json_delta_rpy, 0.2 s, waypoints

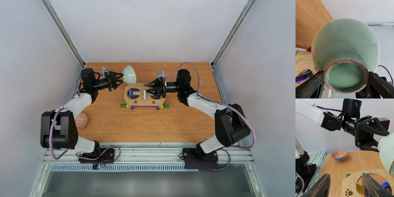R 296 0 283, -2 100 -3, 99 2 -16, 39. L 393 160 247, 51 -84 -18, 5 -18 98, 53. Camera -107 4 858, 51 0 -86, 0 -100 0

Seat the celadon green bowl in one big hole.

{"right": {"position": {"x": 0.0, "y": 0.0, "z": 0.2}, "rotation": {"roll": -0.2, "pitch": 0.2, "yaw": 0.2}, "grip": 0.41}, "left": {"position": {"x": -30.4, "y": -20.7, "z": 20.8}, "rotation": {"roll": -5.7, "pitch": -3.3, "yaw": -6.7}, "grip": 0.13}}
